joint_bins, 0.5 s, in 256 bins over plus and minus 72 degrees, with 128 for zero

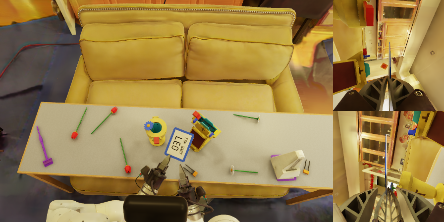R joints 45 62 -119 -107 93 -30 49, 287 -73 364, 92 26 28, 32 -12 -94, 26. L joints 73 -48 2 -100 -139 -46 -62, 338 -28 376, 80 -49 34, -32 13 94, 2. Camera 12 -34 1450, 46 2 -89, 4 -100 -1

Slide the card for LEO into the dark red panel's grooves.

137 130 127 126 125 129 116 77 128 128 128 128 128 128 128 0
